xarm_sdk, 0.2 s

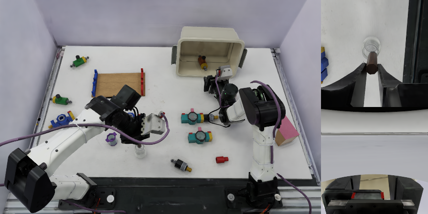R 529 -202 59, 98 20 -4, -20 98 0, 52. L 173 117 153, -1 -51 -86, -100 -1 2, 15. Camera -184 49 954, 52 -1 -85, -1 -100 1
right.set_servo_cartesian([529.3, -201.6, 58.7, -177.9, 87.6, -166.3])
right.set_gripper_position(473)
left.set_servo_cartesian([172.6, 117.3, 152.7, 178.9, -30.6, -88.9])
left.set_gripper_position(138)

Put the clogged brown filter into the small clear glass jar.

right.set_gripper_position(467)
left.set_servo_cartesian([179.2, 115.2, 150.9, 180.4, -29.9, -89.2])
left.set_gripper_position(0)
